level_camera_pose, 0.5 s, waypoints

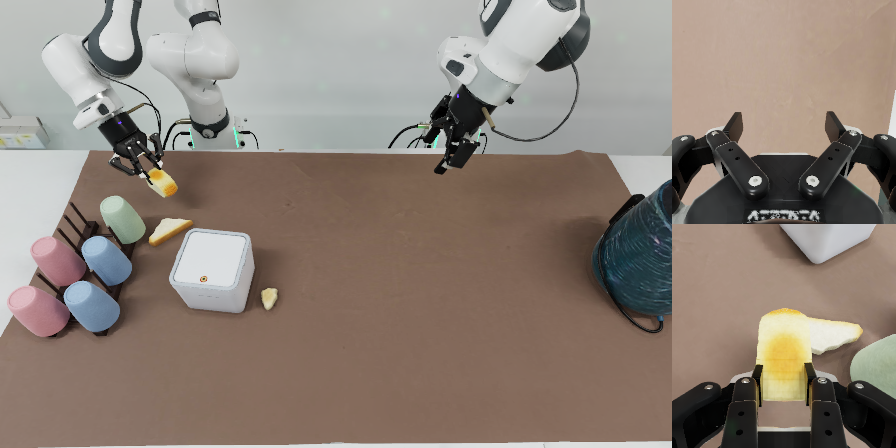R -430 763 703, 48 79 -38, -62 0 -78, 31. L 215 590 612, -34 94 -4, -11 0 99, 87. Camera 879, 2 80 59, 100 -3 0
R392691426548579462438500422031 L554648403466594496489500599087

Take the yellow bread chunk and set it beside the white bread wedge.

R393700425549579463439501421000
